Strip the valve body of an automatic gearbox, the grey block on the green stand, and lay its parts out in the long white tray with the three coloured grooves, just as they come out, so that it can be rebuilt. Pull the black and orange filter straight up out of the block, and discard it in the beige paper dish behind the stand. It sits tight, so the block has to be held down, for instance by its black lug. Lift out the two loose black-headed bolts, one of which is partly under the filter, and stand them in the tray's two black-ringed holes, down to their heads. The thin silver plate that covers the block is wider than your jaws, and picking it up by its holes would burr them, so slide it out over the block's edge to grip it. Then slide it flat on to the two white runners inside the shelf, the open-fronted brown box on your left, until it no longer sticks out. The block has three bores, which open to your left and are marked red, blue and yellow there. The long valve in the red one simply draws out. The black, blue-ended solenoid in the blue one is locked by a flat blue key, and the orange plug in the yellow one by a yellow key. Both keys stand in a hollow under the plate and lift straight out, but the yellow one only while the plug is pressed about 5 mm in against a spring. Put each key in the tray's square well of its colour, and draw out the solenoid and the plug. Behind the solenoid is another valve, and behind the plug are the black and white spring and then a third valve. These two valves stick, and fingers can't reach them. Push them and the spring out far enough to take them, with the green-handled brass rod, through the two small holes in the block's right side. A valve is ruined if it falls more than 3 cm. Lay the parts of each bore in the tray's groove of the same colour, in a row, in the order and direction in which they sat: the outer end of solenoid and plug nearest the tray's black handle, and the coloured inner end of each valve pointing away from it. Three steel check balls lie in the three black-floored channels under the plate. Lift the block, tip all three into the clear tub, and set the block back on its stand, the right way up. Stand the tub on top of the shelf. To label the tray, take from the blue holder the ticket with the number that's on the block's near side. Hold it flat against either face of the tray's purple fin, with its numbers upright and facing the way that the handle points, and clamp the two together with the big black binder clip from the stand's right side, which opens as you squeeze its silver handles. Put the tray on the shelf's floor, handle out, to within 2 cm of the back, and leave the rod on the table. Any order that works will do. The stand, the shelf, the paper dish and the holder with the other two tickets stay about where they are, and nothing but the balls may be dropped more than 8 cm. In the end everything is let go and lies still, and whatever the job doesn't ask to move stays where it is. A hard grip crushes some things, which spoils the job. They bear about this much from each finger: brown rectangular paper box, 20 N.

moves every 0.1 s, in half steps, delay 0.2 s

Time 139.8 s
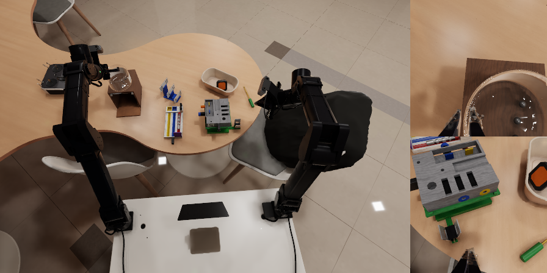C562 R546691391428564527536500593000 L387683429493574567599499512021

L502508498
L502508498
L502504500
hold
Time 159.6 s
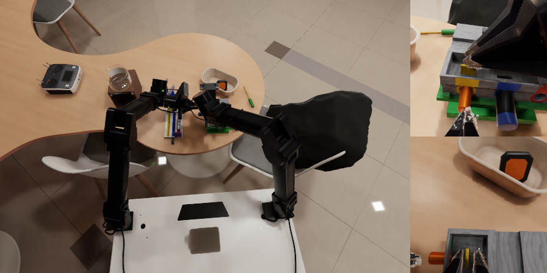C562 R500708405498564577600501502010 L489712403595530501504491400000

R496520500 L499510506
R496516500 L498510506
R496508500 L498510506
R496508500 L500506504
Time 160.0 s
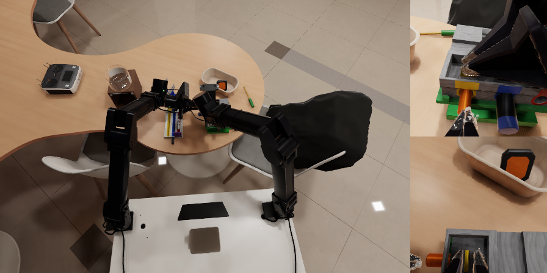C562 R500709406498564577600501502010 L489713403595530501504491401000

R496508498
R496508498
R498508498
R498504500500498500490
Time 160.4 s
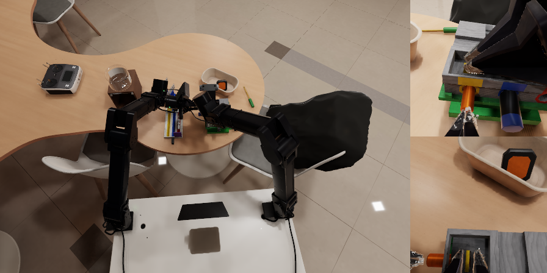C562 R500710406498564577600501503010 L488713404595531502505491401000

R500502500500500500490
hold
hold
hold
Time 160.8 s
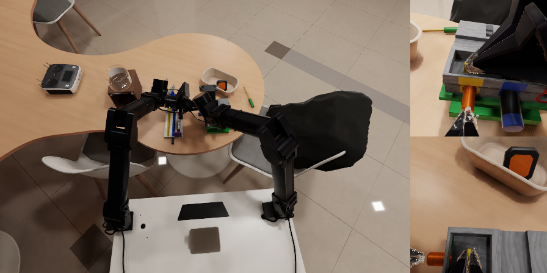C562 R499710406497564576600501503002 L489713404595531502505491401000

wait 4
L504500500
L508500499
L510500499
L512500499
L510500501
L514500499
L512502497
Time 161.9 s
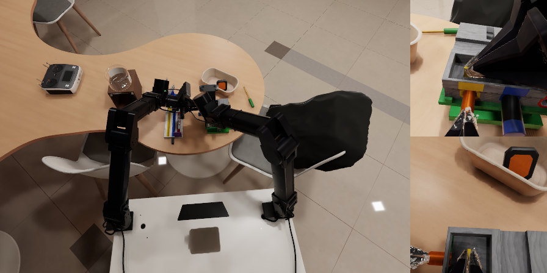C562 R500710406498564577600500503002 L490713404595531503506491401000

L510502497
L508502497
L506502497
L506502497
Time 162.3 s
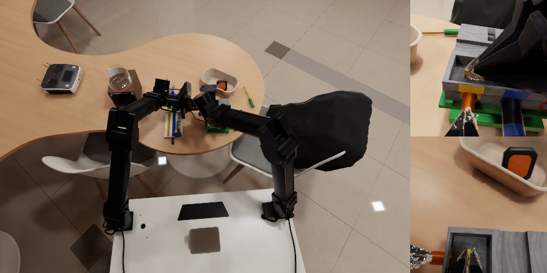C562 R500710406498564577600500503002 L491713404595531503506491401000

L508502497
L506502497
L504502498
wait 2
R498490500
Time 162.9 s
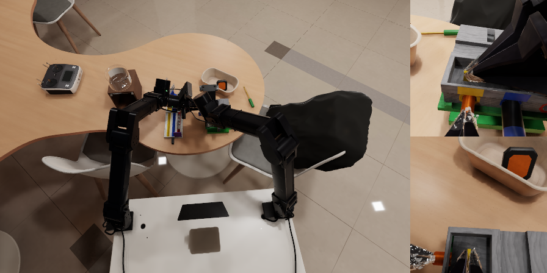C562 R500710406498564576600500503002 L491713404595531503506492401000

R498480500
R498472500
R498466500
R498460500
R498458500
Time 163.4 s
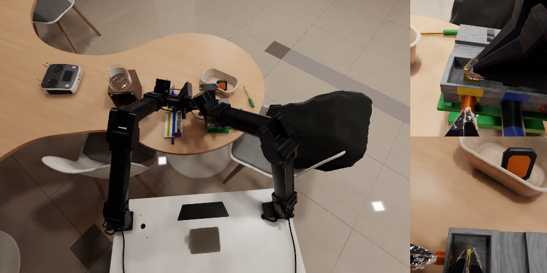C562 R500708406498565576600500503002 L491713404595531503506492401000

R498460500
R502462500
R504474500 L492500499
R504484500 L486500499
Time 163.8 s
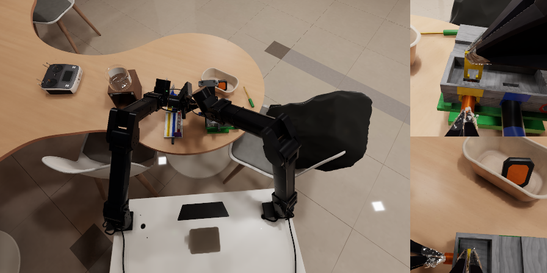C562 R499703405497566575600500504002 L491713404595531503506492401000

R504488502 L486500499
R504488502 L482500500
R504488502 L478498500
R504488502 L478498500
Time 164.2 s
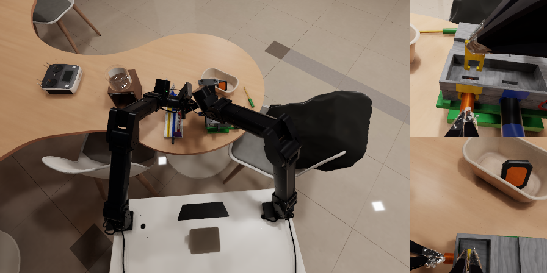C562 R499702405497566575600500504002 L491714404595532502505491401000

R504490502 L476496500
R502492502 L476492500
R504494502 L478490502
R502496500 L482488502
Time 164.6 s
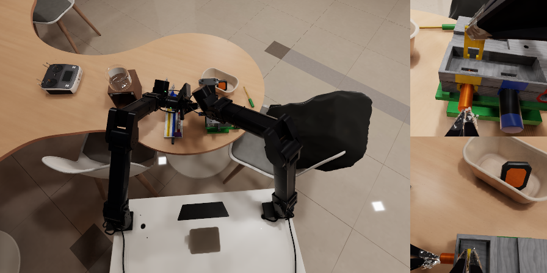C562 R499701405497565576600501503002 L489715403595533502505490401000

L486486503
L488486503
L486486503
L486486503
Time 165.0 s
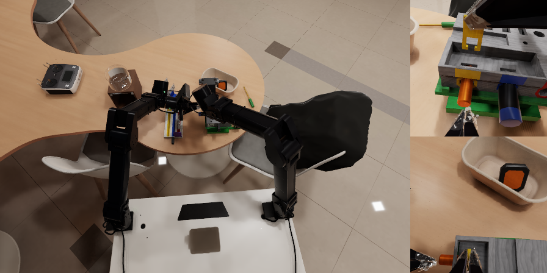C562 R499700406497565576600500503002 L488715403594533502505490401000

L490488503
L494490501
L498494500
hold
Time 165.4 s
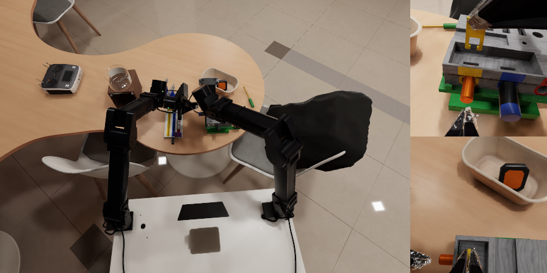C562 R499700406497565576600500503002 L487714404595531502505491401000

hold
hold
R500480496 L482492500
R499458492500498500499 L464486501
R485426487500492500499 L440468503499492508500
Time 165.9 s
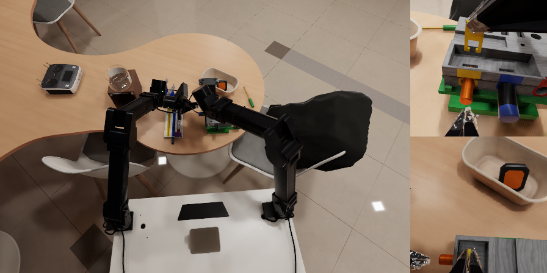C562 R499700405498565576600500503002 L486713403595531502505491401000

R473410482500486500499 L425452504499486514500
R457434482498478498499 L426450502500484518500
R447464487496472498499 L430462502498484520500
R445486491496470498499 L438472501496486520500
